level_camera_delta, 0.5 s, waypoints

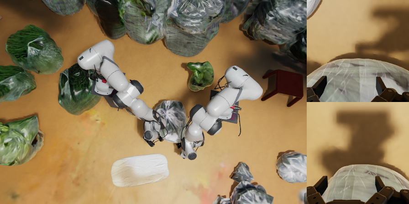R 310 1794 219, -5 90 44, -95 10 -30, 88. L 78 1760 273, 26 95 15, -68 7 73, 88. Camera 1901, 2 95 32, 100 -2 0

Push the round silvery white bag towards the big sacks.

R494492537507502502500 L508501538505496499499
